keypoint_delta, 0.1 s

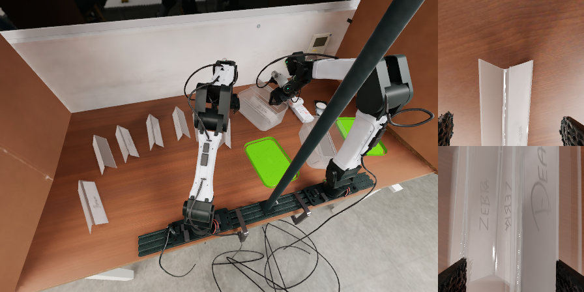R 270 540 697, -27 87 40, 82 0 57, 58. L 32 585 667, 1 98 18, 100 -1 -1, 76. Camera 667, 0 79 61, 100 0 0

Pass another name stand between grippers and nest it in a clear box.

R503500504503500504497501497 L500517504501502495492499497
